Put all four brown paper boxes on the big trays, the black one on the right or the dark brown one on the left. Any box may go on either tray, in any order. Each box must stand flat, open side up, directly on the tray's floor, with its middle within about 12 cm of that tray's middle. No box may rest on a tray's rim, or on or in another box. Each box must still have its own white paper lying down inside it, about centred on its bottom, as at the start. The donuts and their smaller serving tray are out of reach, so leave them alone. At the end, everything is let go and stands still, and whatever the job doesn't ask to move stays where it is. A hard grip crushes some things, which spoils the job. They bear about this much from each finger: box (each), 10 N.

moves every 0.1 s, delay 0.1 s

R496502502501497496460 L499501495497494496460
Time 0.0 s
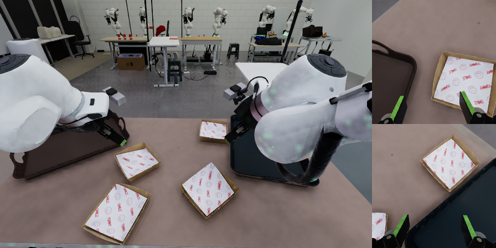C535 R544595369481585549578483560087e593489244 L437598367519587545581513442088e388486245

R492504504502494492460 L498502490494488491460
R489506507502494491460 L498502486493487490460
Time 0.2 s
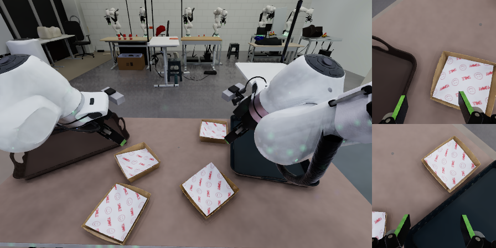C535 R543596369482585549575479563079e592489244 L436599366519588544585507448080e388486245

R490505507503495491460 L498501486494487490460
R491505507503495491460 L499501487494486490460
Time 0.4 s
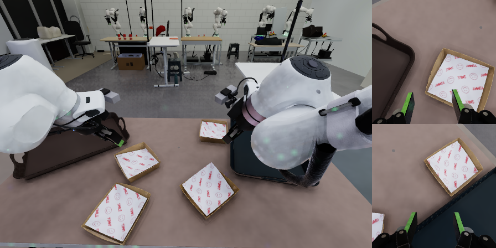C535 R540597370486585550570473566059e589489246 L436599363522588542590498457062e386486243

R491505506503494491468 L499502487493486489465
R491505507502494491477 L499502487493487490474
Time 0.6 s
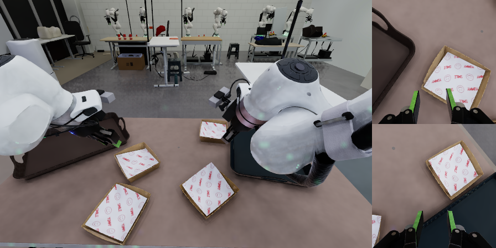C535 R538599372490585552564466569034e587489249 L435600360525589539595487470039e385486241

R492505507502494491487 L499502488494487490483
R491505507503494491500 L499502487494487490492
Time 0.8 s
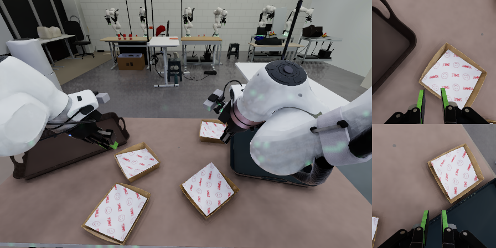C535 R536599373492585552559462571023e585489250 L435600358526589538596481478026e383487240

R491506508503494491500 L499503487493487489500
R492507508503495491500 L499502488493486489500
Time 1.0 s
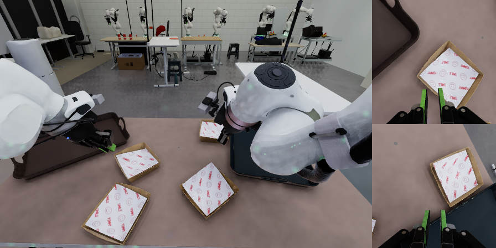C535 R534601374496584554551455573021e584490254 L434601355530588536595470493022e381487238

R492506508503495491500 L500503488494487490500
R493506508503494491500 L501505488494487490500
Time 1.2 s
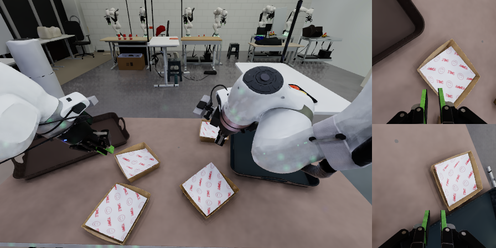C535 R533602375499583555546452574021e584490256 L434602353532588535594465501022e380487237

R493507508502494491500 L500505488494486490500
R494508509502494491500 L501506490494486490500
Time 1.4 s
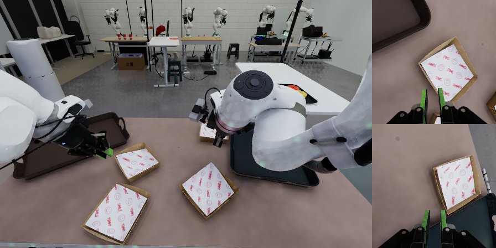C535 R531604377502582557537447576021e584491260 L434603350536587534589457516022e378488236

R494508509503494491500 L502507491494487490500
R496507509503495492500 L504508494494488490500
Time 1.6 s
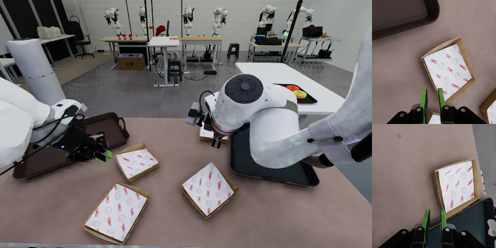C535 R530606379505581558530443577021e584491264 L434605348539586534583452527022e377488236

R498506508502496493500 L504507497495490492500
R498505506502496494500 L504507499497492494500
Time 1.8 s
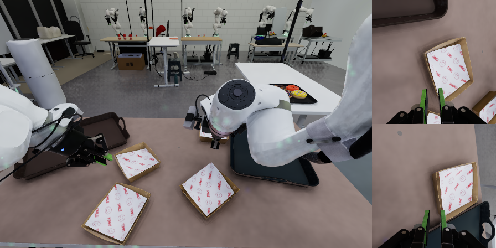C535 R530607380507580559526441577021e585492267 L435606347541585533579449534022e376488238

R498505505502496495500 L503506501497492494500
R499505505502497495500 L504506501497492494500e504498510
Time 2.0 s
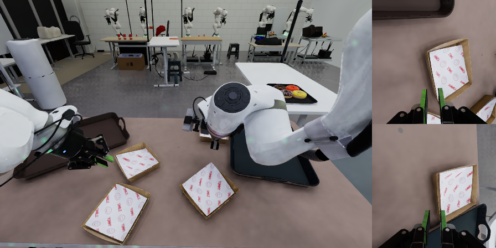C535 R529608381509579561520439577021e585492269 L435607347543584534574446541022e375488240

R500505506502497495500 L503506502496492494500e506498510
R499504504501497496500 L504504503497494496500
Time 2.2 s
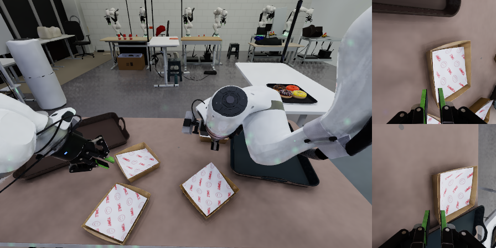C535 R529609382510578562515437576021e585493271 L436609347545583534567444548022e376487242

R499502502 L502501502
hold
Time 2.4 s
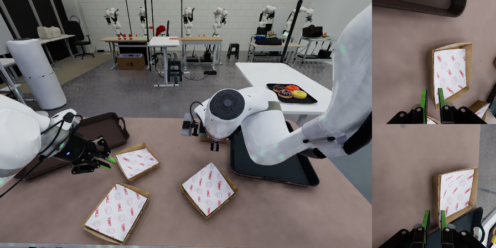C535 R529610383511577562513437576021e585493272 L436609348545583534566444550022e377487243

hold
hold
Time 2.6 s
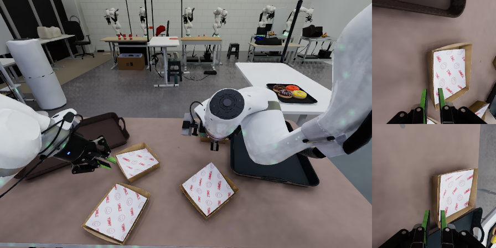C535 R529610383511577562513437576021e585494272 L436609348545583534566444550022e377487244

hold
R503507507 L504509503
R505514514 L508518506500501500500
R505521519500499501500 L512525511
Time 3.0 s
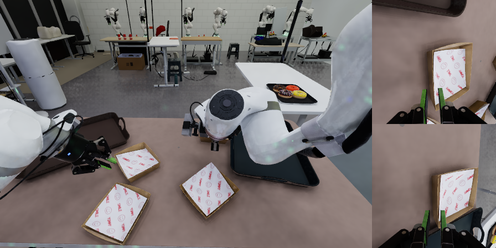C535 R530612385511578562513437576021e586495276 L438613348545583534566444550022e379487249

R503522519 L514523514
R501516514 L511517511
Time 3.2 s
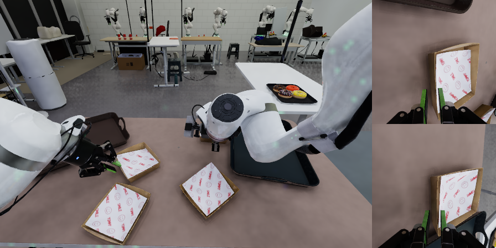C535 R532617389510578562513437577021e588497282 L440618350545583534566444550022e384487256

R500511511 L508513507
R499505507501500500486 L504507505501501499486
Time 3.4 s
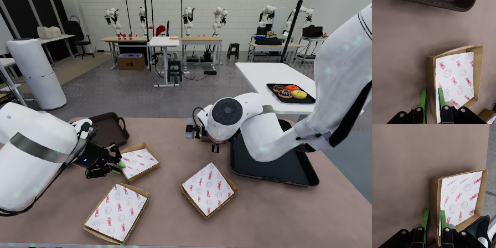C535 R532620391510578562513437577021e588499285 L442621352545583534566444550022e389487260

R500503504501500500486 L503505503501501499486
R500502502501500500489 L502503502500500500488
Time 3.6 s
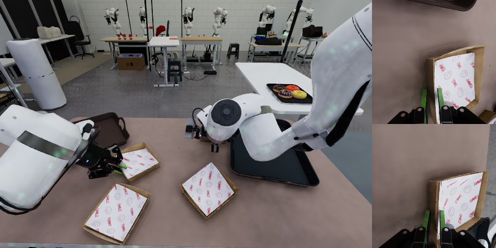C535 R532621392510578562512437577014e588500287 L442622352546582534566443549015e390487261

R500502502 L502502502
R500491502 L501491502
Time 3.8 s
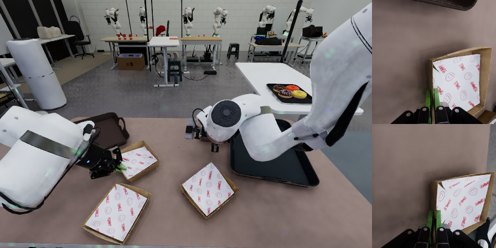C535 R532621392510577563512436576007e588500287 L443622352546582534566443549007e391487261

R500481501 L501481501
R500469500 L501470499
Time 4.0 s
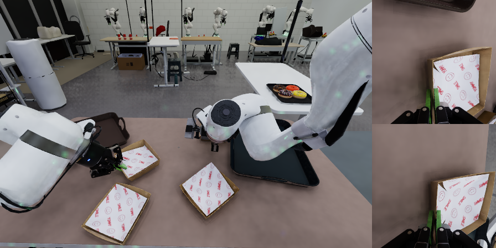C535 R531618393510577563512436576007e588499285 L443618353545582534566443549007e388487259

R501467498 L499469497
R508471498 L493472503
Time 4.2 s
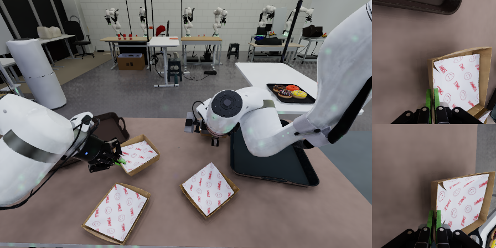C535 R531612393510577563512436576007e587497281 L443613353546582534566443549007e383487255

R515475499 L488476507
R511488499 L491488505
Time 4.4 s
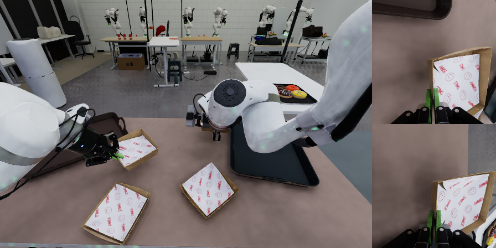C535 R533606393510577563512436576007e587495276 L442607354546582534566443549007e379487250

R503497499 L499497500
R498503499 L503502498
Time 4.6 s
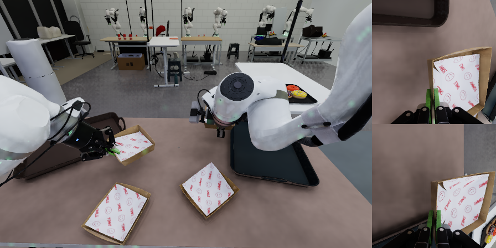C535 R535604393510577563512436576007e587494274 L440605355546582534566443549007e378487247

hold
hold
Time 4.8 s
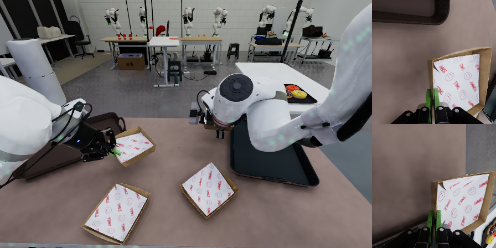C535 R535604393510577563512436576007e587494274 L440605355545582534566443549007e378487248

hold
hold
hold
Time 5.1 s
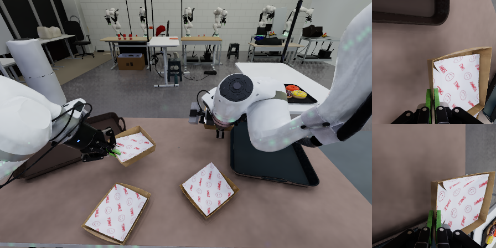C535 R535604393510577563512436576007e587494274 L440605355545582534566443549007e378487248

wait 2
R505500502500505500500 L494500505
R510500504500511500500 L489500510
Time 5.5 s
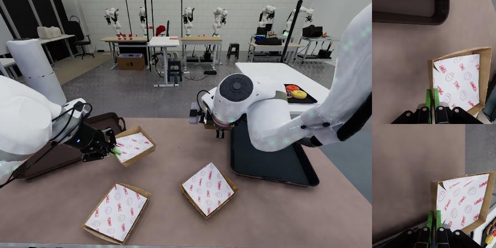C535 R536604393512577563515436575007e587494274 L440605355545582534566443549007e378487248

R510500505499513500500 L485501513
R508500504499512500500 L486501512
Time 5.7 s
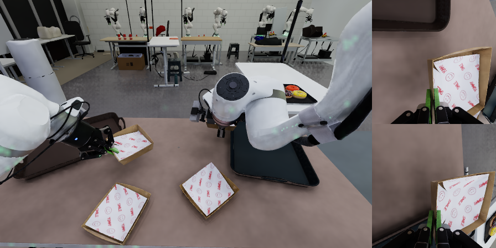C535 R539604394518577561522436574007e587494275 L437605358545582534566443549007e379487249

R510500504500512500500 L486501512
R511500504500512500500 L485500512
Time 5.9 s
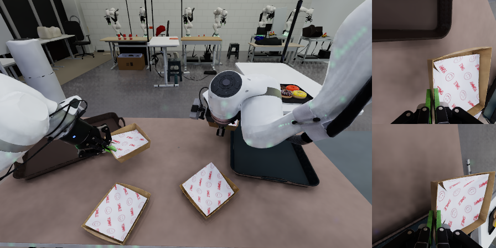C535 R541604395523577559529436571007e587495276 L434605361545582534566443549007e379487250

R510501504499512500500 L485500513
R510500505499512500500 L486500512
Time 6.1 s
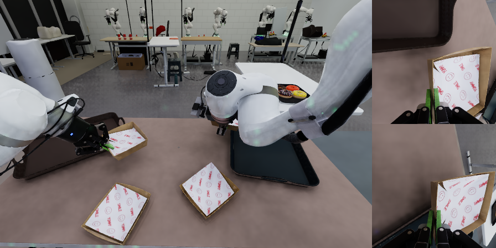C535 R544604396529577557536436568007e587495277 L430605363545582534566443549007e379487251

R510500505500512499500 L486501512
R510500504500512500500 L486501512
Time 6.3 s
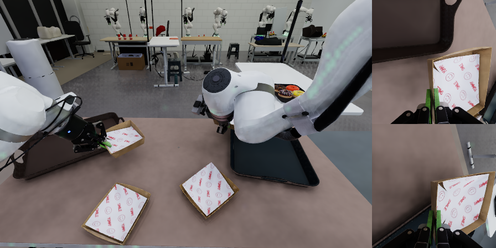C535 R546604397534577554541436565007e587496279 L427605366545582534566443549007e379487252

R509501504499512500500 L485501513
R510501505499512500500 L486500513
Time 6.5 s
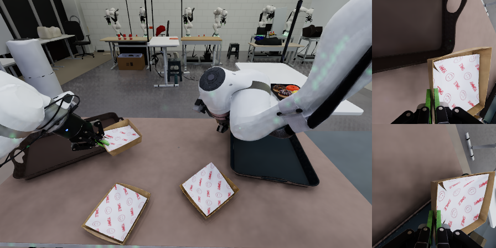C535 R548604398539577551547436561007e586497281 L424605368545582534566443549007e380487253

R510501505500512500500 L486501512
R510501504500512500500 L486500512
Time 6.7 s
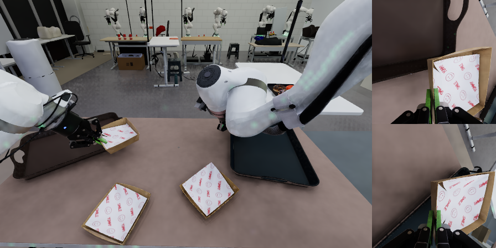C535 R551604399543577547553436556007e586498283 L421605371545582534566443549007e381487255

R510500504499512500500 L485500512
R509500504499513500500 L485500513
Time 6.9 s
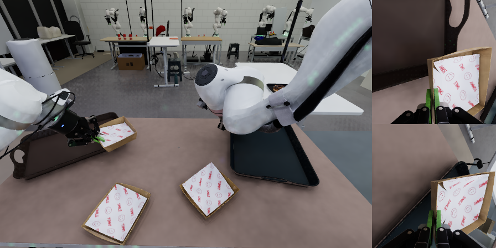C535 R553604400547577543558436551007e586499286 L418605373545582534566443549007e381487256

R509500505499513500500 L486501512
R510501504499512500500 L486501512
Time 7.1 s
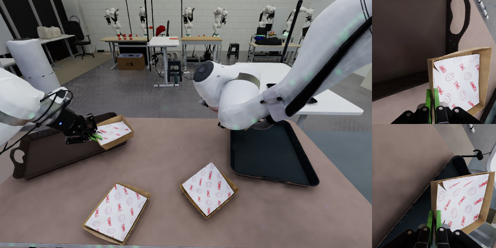C535 R555604401550577539562436547007e586501288 L416605375545583534566444549007e382487257

R509501504500512500500 L486501513
R510500504500512500500 L486500513
